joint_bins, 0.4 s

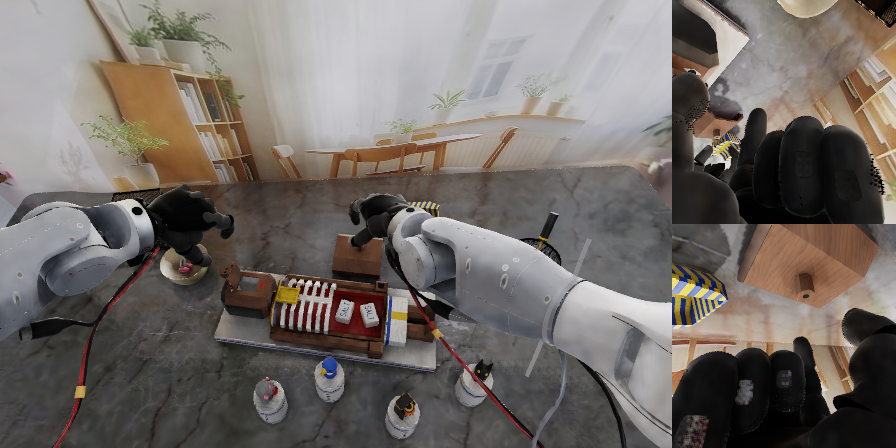R joints -35 -64 8 -62 -16 14 -5, 618 -56 91, 10 63 -77, -99 15 0, 39, tips -22 -124 219, -6 -168 203, -6 -114 116, 1 -118 100, 4 -112 83. L joints 41 -32 -23 -88 45 -12 -5, 534 208 156, -9 -24 -97, 94 -34 0, 44, tips -24 140 199, -14 189 192, -14 134 98, -5 130 90, 3 129 80. Camera 93 -19 711, 66 1 -75, -1 -100 -2

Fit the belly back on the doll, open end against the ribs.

124 119 127 145 127 121 120 101 128 128 128 128 128 128 128 128 128 128 128 128 128 128 128 128 128 128 128 128 128 128 117 128 128 128 128 128 128 128 128 128 128 128 128 128 128 128
